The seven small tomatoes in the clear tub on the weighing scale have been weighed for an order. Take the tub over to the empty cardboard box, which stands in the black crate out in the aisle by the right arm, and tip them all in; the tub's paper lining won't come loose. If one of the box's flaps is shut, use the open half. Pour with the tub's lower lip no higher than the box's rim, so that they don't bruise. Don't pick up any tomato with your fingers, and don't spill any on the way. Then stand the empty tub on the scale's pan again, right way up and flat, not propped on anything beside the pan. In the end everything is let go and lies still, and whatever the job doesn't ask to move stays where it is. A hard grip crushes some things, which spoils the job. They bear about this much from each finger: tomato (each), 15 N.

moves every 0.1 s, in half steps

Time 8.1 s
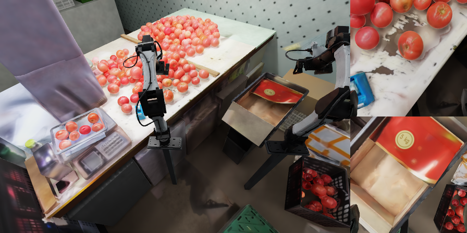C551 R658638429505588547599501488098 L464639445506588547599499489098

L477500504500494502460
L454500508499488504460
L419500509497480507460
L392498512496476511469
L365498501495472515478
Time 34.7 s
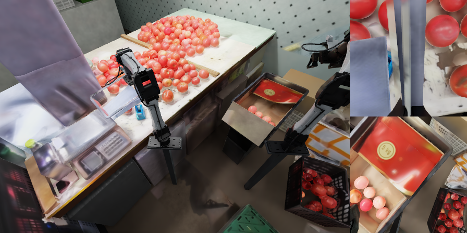C551 R677636436504588547599502488098 L420663449494598520574491567003

L348536323458504498498
L359536321461506491498
L369530322468508488498
L389526324472512487498
L408526328477512483498
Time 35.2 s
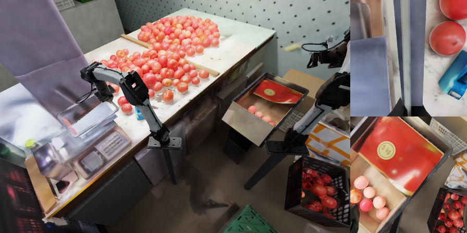C551 R677636436504588547599502488098 L384668419491599510570500571003

L444524355479514482498
L471524383481514480498
L508518426484512479498
L528512459486510479498
L539508477488508479498
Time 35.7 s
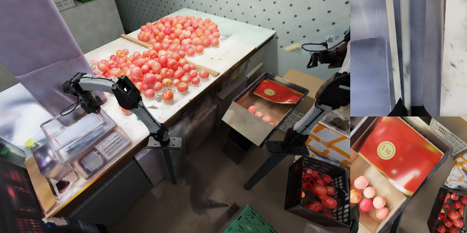C551 R677636436504588547599502488098 L373670403490599507573503568003

L539508477490504480498
L539508479490500480498
L539510479490498480498
L536508480490498480498
L532508484491498482498
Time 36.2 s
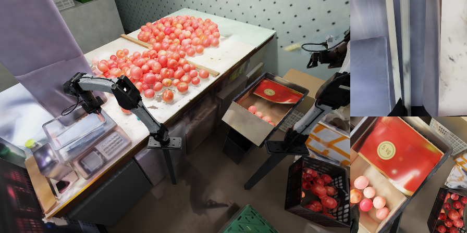C551 R677636436504588547599502488098 L375671402494600505575501566003

L527506487492498486498
L520504492496498491498
L513500494
L507500497
hold
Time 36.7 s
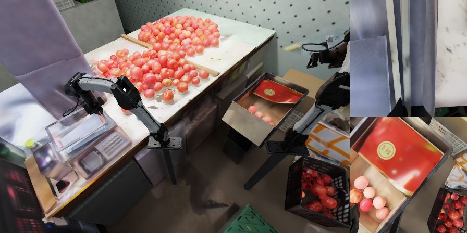C551 R677636436504588547599502488098 L378671401500600502575499566003

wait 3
L500512500500500498498
L500524500499500494498
L500532500498500491498
L498538502498500491498
L498538502498500491498
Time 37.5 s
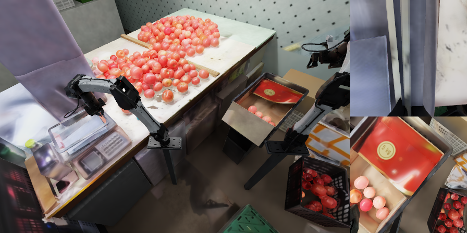C551 R677636436504588547599502488098 L379674401503600501574497567003

L498534502497500493498
L496524501
L494516501
L494512501
L494512501
L496512501
L496510501
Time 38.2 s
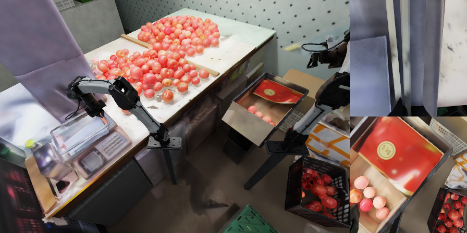C551 R677636436504588547599502488098 L378677400505600500574496567003

L496510501
L498508502
L500506502
L502506502
L500506502
L500506502
L500506500
L500506500
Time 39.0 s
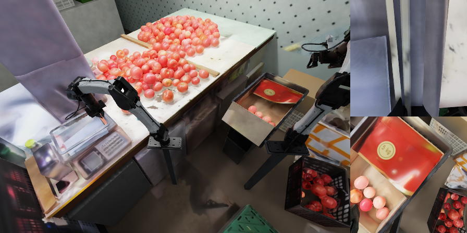C551 R677636436504588547599502488098 L378677400505600500574497567003

L500504500
L500504500
L500504500
L500504500
L500504500500500498540
L500504502500500498540
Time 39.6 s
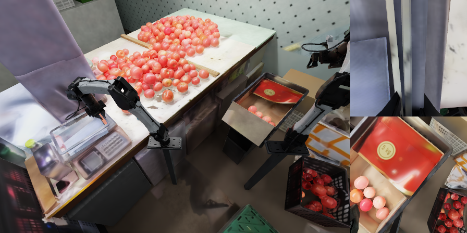C551 R677636436504588547599502488098 L378679400506600500574496567028

L502500500500500498529
L500500500
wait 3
L498478502501500506500
L496454501504500513500
L498424502506500522500
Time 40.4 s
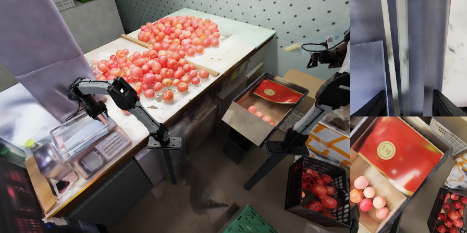C551 R677636436504588547599502488098 L378679401507600500574495567044

L500394498508500532500
L504378499511500539500
L509370498513500541500
L509392498510500534500
L507424497506500523500
